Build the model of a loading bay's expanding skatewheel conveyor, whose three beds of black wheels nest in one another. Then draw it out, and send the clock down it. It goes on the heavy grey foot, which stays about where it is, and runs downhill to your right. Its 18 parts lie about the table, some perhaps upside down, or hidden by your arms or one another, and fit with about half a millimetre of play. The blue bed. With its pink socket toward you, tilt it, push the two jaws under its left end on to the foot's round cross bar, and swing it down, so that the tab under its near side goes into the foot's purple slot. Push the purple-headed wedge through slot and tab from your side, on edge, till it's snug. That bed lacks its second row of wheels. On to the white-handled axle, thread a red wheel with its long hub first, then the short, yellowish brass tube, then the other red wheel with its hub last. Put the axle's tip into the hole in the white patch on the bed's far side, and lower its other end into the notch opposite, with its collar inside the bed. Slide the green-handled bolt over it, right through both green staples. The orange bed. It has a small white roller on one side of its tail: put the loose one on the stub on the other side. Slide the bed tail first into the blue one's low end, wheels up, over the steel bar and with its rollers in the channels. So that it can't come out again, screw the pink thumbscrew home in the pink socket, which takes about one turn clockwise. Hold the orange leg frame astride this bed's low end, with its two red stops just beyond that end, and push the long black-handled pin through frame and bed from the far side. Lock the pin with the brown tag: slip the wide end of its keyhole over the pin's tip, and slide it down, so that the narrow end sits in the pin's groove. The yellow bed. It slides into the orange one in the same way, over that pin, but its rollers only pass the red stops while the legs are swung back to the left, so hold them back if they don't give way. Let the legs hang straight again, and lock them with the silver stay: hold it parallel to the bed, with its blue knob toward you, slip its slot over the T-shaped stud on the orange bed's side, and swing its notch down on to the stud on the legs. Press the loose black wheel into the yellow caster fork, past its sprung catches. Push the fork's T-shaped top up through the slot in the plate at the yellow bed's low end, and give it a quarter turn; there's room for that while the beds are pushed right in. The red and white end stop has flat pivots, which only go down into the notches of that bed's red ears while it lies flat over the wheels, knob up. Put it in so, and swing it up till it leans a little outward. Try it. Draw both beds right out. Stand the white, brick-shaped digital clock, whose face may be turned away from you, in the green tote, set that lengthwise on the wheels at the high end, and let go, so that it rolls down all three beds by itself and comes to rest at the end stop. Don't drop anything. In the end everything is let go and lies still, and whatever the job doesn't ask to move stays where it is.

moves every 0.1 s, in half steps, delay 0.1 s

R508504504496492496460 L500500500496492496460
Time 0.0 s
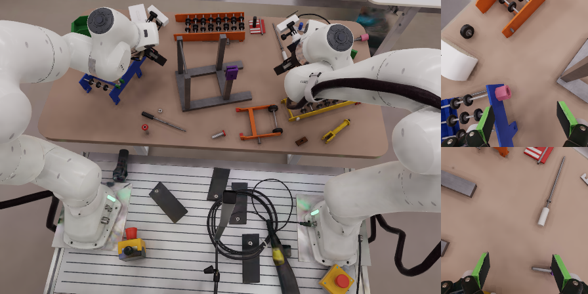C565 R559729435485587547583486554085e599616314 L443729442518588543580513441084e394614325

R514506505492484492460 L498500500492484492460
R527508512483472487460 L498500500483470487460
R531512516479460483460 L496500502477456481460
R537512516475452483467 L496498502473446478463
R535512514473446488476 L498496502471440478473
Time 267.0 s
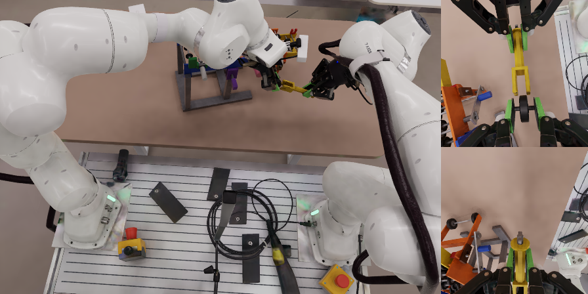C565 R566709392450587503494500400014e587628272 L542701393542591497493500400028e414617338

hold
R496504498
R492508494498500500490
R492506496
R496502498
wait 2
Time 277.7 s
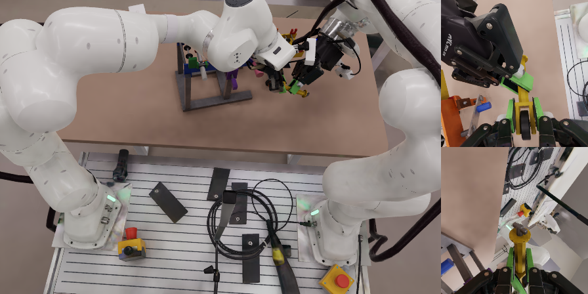C565 R554706391442550436521433428014e598617329 L548704393542591497493500400025e418619340

R504504496
R504504496 L500500502500500500515
R504504494 L500498502500500500515
R504504494 L500498502500500500515
L500500498500502500507
L502502492
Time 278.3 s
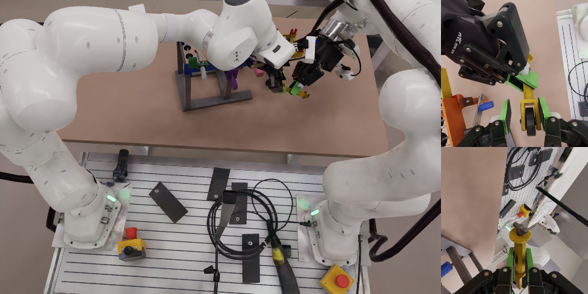C565 R554707390442550436520433429014e598617329 L548703394542591497493500400040e418619340

L502502492
L498494494
L494488494
L484472497500498500500
L476462499
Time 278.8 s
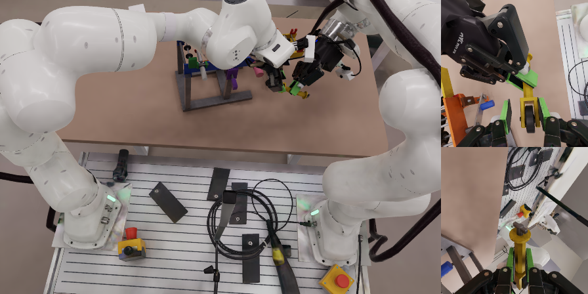C565 R554707390442551436521433429014e598617329 L547701394542591498493501400039e417619340

R502500502506498506490 L455458517496490504500
R506498502513496513490 L440458533492482506500
R512496501523492525490 L421466557490474507508
R514496503534488534490 L414472565488468507508
R516496505542484540490 L406484573486462509540
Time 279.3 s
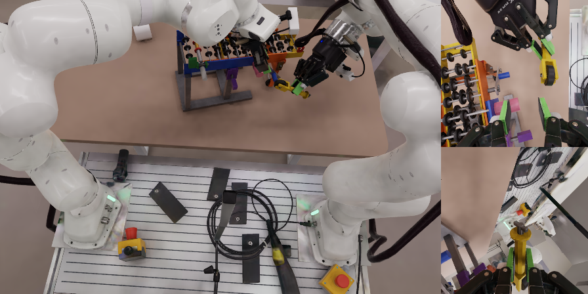C565 R557706391438551440536451421014e599617326 L529690407539592501515495401047e409616336

R518496505547480543490 L406486575486460509537
R518496507547478543490 L408490573488462509535
R516496507547478543490 L408492575488462509525
R515496511547478543490 L404500576486460509516
R517496511547476543490 L406504575488458509507
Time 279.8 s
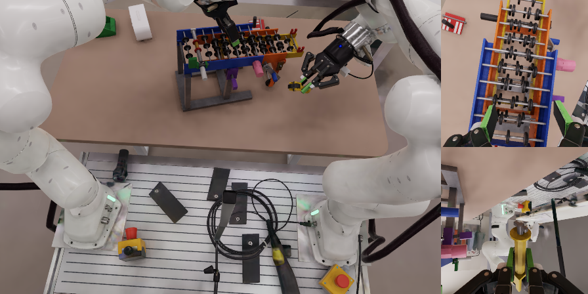C565 R561705392430549448561503421014e600616324 L505688428532595504549487414081e404615337

R517498515546474541490 L408510575488458509500
R515500519544474542490 L408514575488458509500
R517498523545474544490 L406520575488460509500
R519498525545472544490 L408522575489460511500
R520500529547472543490 L410530571489458511500
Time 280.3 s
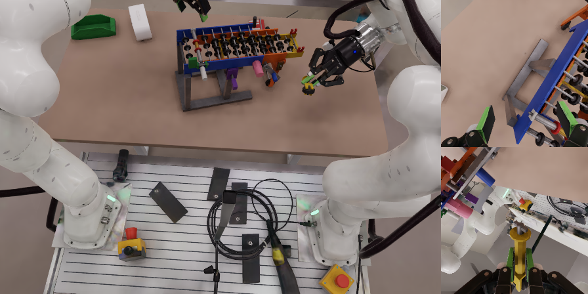C565 R566704396424542450565559452014e602617329 L478691450523597506580485442084e403616342

R518500531547472543490 L410534573490458509500
R520502535545472546490 L410542571492460508500
R524502537545472546490 L412544569492460508500
R524506543543472548490 L418550569490460509500
R524508543545470548490 L416556567490460509500
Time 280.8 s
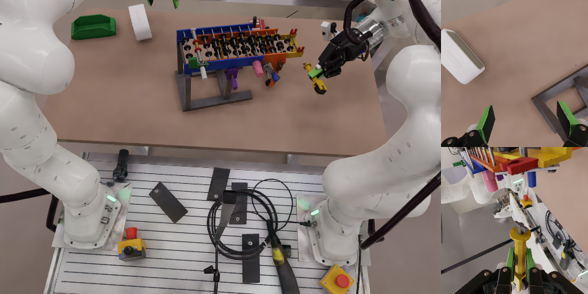C565 R571705404422531445533594506014e607623345 L449703472512599505598489484084e406621355

R527512547545470550490 L418560567493462510500
R527514551545470550490 L422562565495464510500
R527520553543472550490 L431562562494466508500
R525526555543472552490 L437562558494468506500
R519532557541474554490 L456550545496476504500
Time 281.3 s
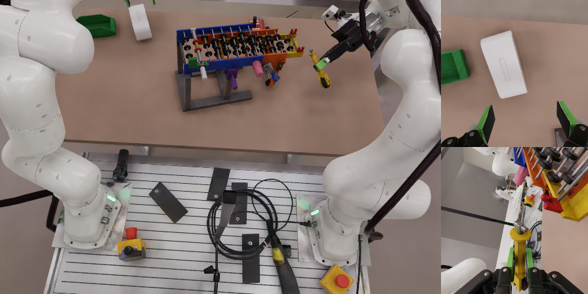C565 R578709417426520436480585549014e613636364 L427720489502600502598498520084e408629370

R516536561541474554490 L468540534496484502500
R506546564541474554490 L485522519498490502500
R500552564541474554490 L493514510498494500500
R485556561537478552490 L506504500
R479556557531482546490 L508502498
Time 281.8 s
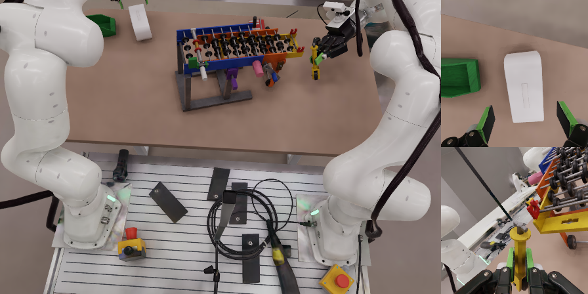C565 R578721432433509426434539564014e619659382 L421726495500600501596500529084e409634377

R472548544524486535490 L508502498
R470542534517490523490 L508502498
R471530520511494513490 L506500498
R477524513506496508490 L506500498
R484516507 L506500498
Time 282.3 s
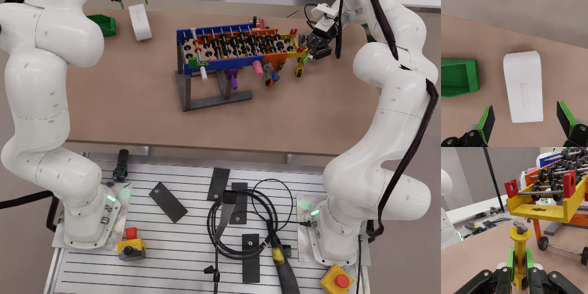C565 R571731439438507422423514563014e618678390 L421726495500600501596500529084e409635377

R488512505 L504500498
R494506502 L504502498
R496504502 L504502498
R498502502 L506502498
L506500498
L506500498
L504500498
L504500496
L506500496
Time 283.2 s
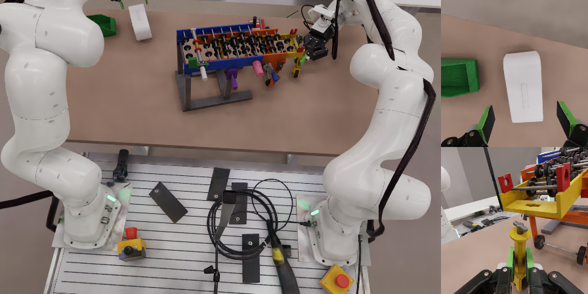C565 R569732439438507422423514562014e617680391 L421726495500600501596500529084e409635377

L506500496
L506500498
L504500498
L504500498
L504502496
L506502496
L506502496
L506500498
L506500498
L506500498
L506500498
L506500498
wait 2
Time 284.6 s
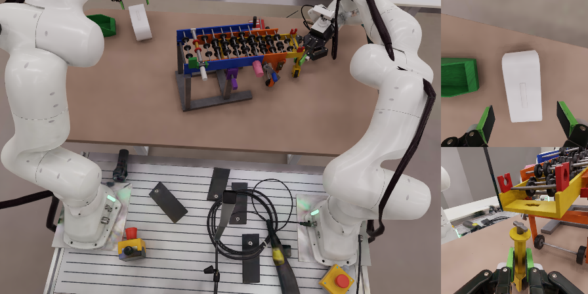C565 R569732440438507422423514562014e617681391 L421726495500600500596500529084e409635377

hold
R496502500496498502490
R494502500494496506490
R490502501494492508490
R486500501496492506490
R488496501498494502490
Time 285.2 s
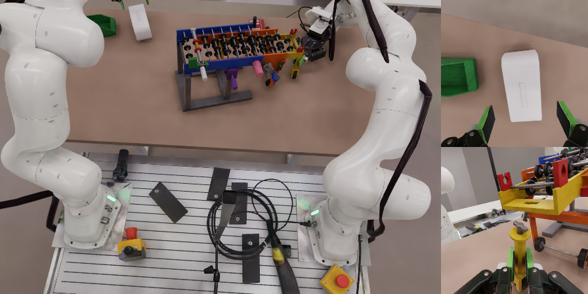C565 R568733439441501419420512558014e616687393 L422726494500600500596500529084e409635377

R488498499500494502490
R490496499500494502490
R488500499500494502490
R488500497500494502490
R490500495500492502490
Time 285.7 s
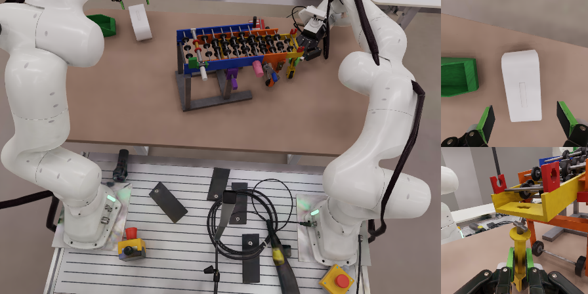C565 R565733439445501417417511555014e612692394 L422726494500600500596500529084e409635377

R490498497500494502490
R486500497500494500490
R488498497500494502490
R492498498
R496498500
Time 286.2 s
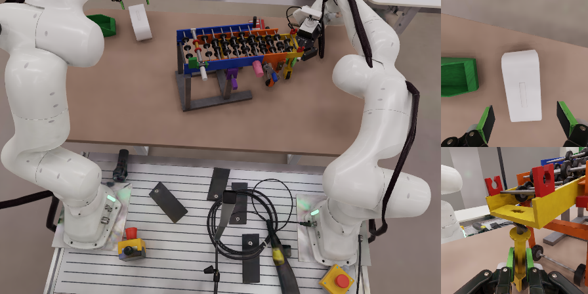C565 R562733438449500414414509550014e609695394 L422726494500600500596500529084e409635377

R500494498
R502488498
R500486498e500488500
R498490498
R496494496
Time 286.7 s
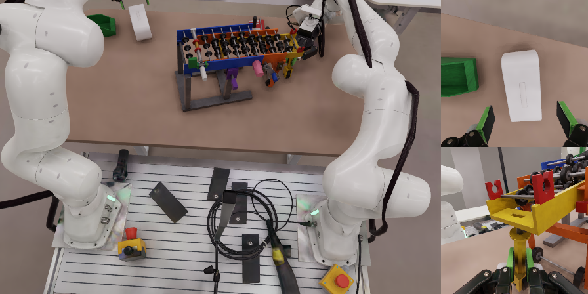C565 R562731438449500414414510550014e609695394 L422726494500600500596500529084e409635377

R492496496
R492496498
R496496496
R498496494
R500494492
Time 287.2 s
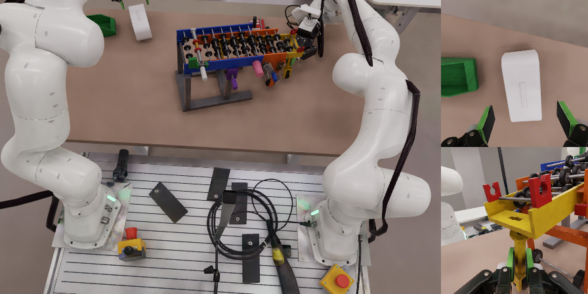C565 R561730437450500414414510550014e609693394 L422726494500600500596500529084e409635377

R503494490
R503494490502498500490
R501494490
R498496498508500502490
R498498504514502503490
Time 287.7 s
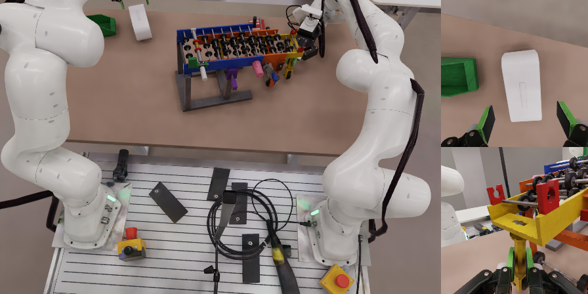C565 R562729436450501413414509550014e610688394 L422726494500600500596500529084e409635377

R498498506516502503490
R498498506514500503490
R496500506512500503490
R496500506514500503490
R496498506516502503490
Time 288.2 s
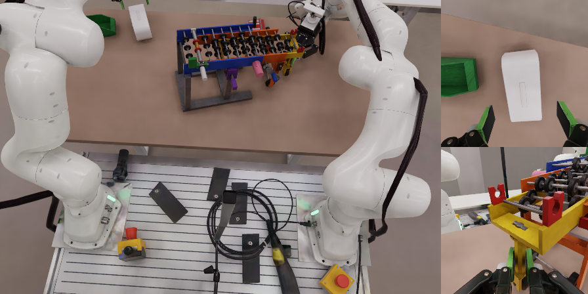C565 R561729438449510415414499552014e610683393 L422726494500600500596500529084e409635377

R498494504514502503490
R498496504510502501490
R498498504508500502490
hold
hold
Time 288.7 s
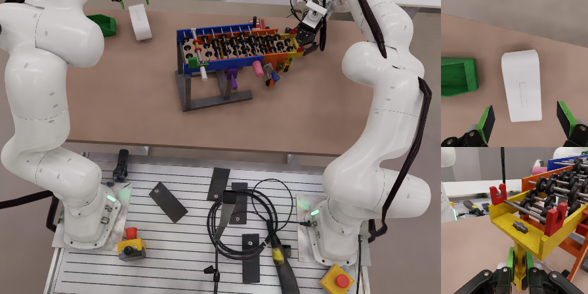C565 R561728440447518417415492552014e611677391 L422726494500600500596500529084e409635377

hold
hold
R498500498500508500490
R498500498500518500490
R498498500496534500490
R498498500494544500490
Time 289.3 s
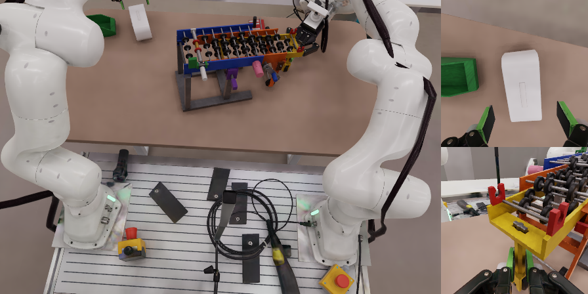C565 R561728440438518424422493562014e614669388 L422726494500600500596500529084e409635377

R498498498494550500490
R496498498496550498490
R494498498496548498490
R494498498496548500490
R496500498496550500490
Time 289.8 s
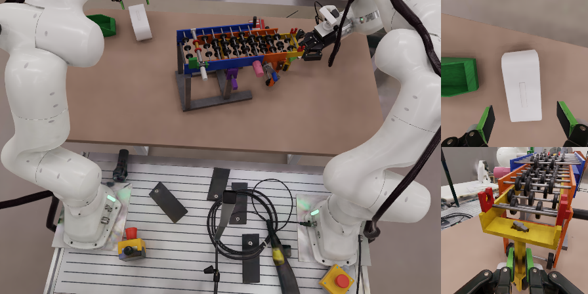C565 R560728441413516454453497588014e619649376 L422726494500600500596500529084e409635377

R498498500494550500490
R498498500496548498490
R498498502496548498490
R498498500496550498490
R498498500496550500490
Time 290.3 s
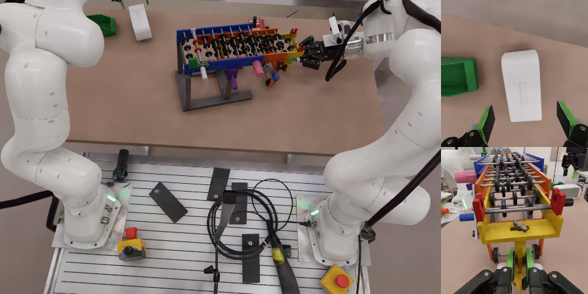C565 R561728442401516496496502600014e617633360 L422726494500600500596500529084e409635377

R498498500496548500490
R498498502496548500490
R500496502496548498490
R498496500496548498490
R498496502498536498490
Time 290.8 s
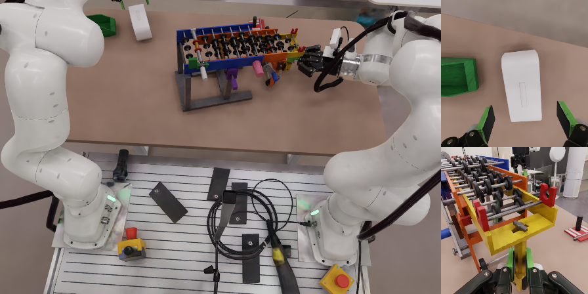C565 R561728442409518538539506592014e609623345 L422726494500600500596500529084e409635377

R496498502500524500490
R500498506500510502490
R502498504
R500496504
hold
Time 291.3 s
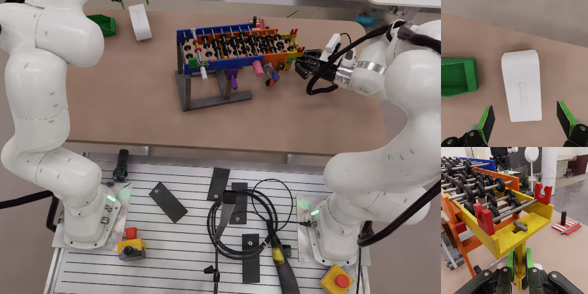C565 R561728442416519551552507585014e604620339 L422726494500600500596500529084e409635377

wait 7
R500500500500500500515
R502500500500500500515
R502500500500500500515
R502500498500500500508
R506500494
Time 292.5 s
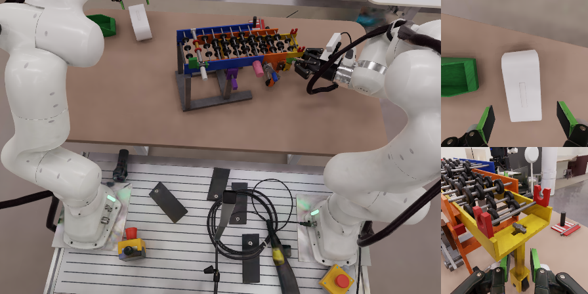C565 R561728443416518551552507585029e604620338 L422726494500600500596500529084e409635377

R514500491
R529496482
R539492478
R543494490488494499500
R543500508480490499500
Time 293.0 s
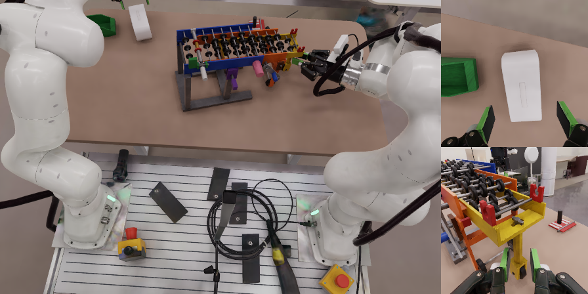C565 R568727439415520549551510585029e606620339 L422726494500600500596500529084e409635377

R532506540468484498500
R523518557458482498500
R504520568454482493500
R494516568453486489500
R479512559453490485500
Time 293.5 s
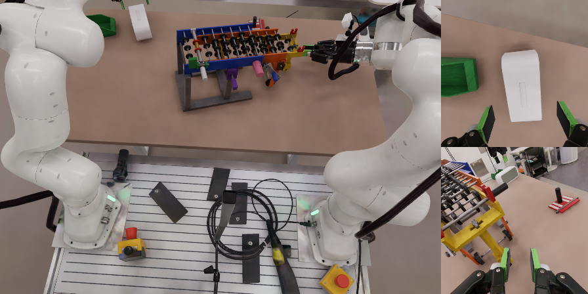C565 R573730453411537526541540582029e611625349 L422726494500600500596500529084e409635377

R477510557453494483500
R473510552455500481500
R467508550457502478500
R462506544458506474500
R464504544460508472500
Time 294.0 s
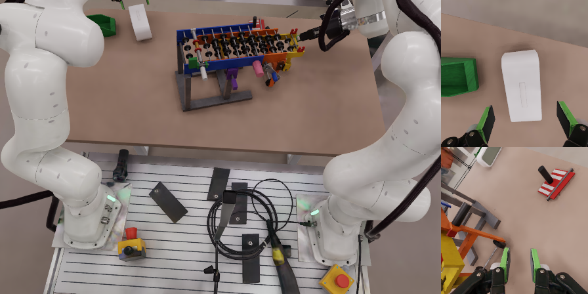C565 R564732466420559505550563559029e609631360 L422726494500600500596500529084e409635377

R464504542464512472500
R464502540466516470500
R464500538470520468500
R464498536472522468500
R466498536474526467500
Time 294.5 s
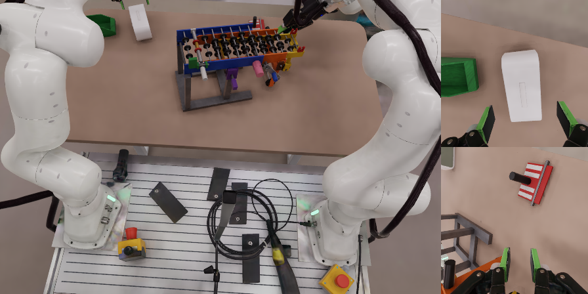C565 R556732474437577496572561533029e603636367 L422726494500600500596500529084e409635377

R468500534476530467500
R468496534480532465500
R468494532482534465500
R470496532486538465500
R472498532488542465500
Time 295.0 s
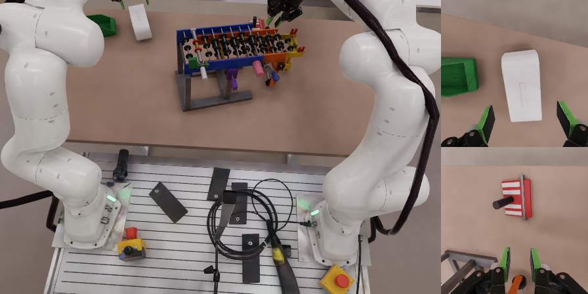C565 R547731484465593494593535492029e591642372 L422726494500600500596500529084e409635377

R470496532494544464500
R470496536496546466500
R468498536500548468500
R468500536502546468500
R468498534504540472500
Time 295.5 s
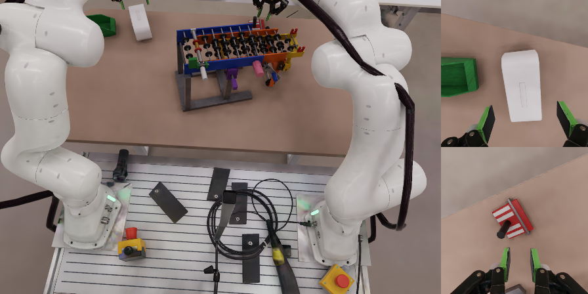C565 R540731491491600500589508454029e580650376 L422726494500600500596500529084e409635377

R470498530505536478500
R483498523505524486500
R489498515504512492500
R494498504
hold
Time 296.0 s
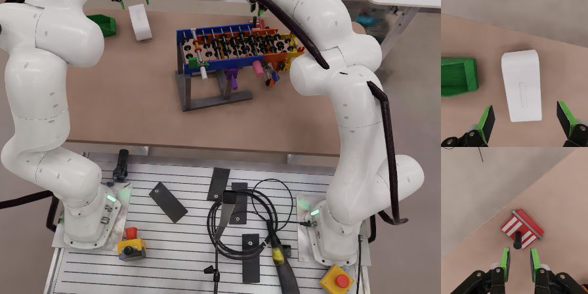C565 R535731497507600504576497435029e571661381 L422726494500600500596500529084e409635377

hold
hold
hold
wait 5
R498510500
R498522500
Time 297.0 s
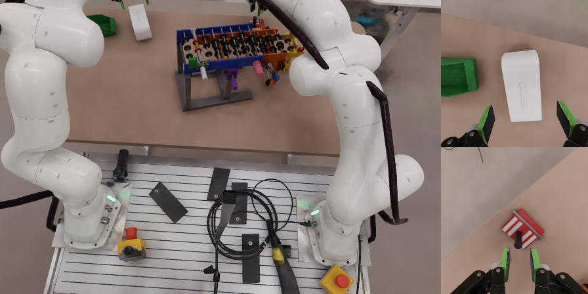C565 R534732497507600504576497435029e570662381 L422726494500600500596500529084e409635377

R496542500
R494552502
R494548502
R498538502
R500522500
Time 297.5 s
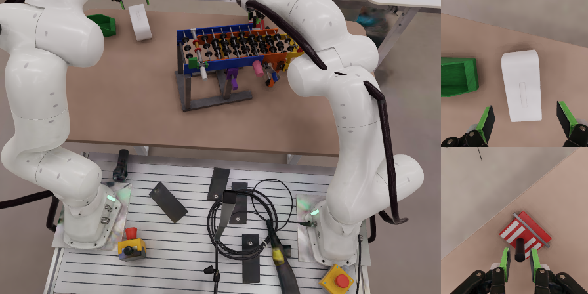C565 R534743497507600504576497435029e570663381 L422726494500600500596500529084e409635377

R500518502
R498508502
hold
R498498502500500500471
R500498500500500500471
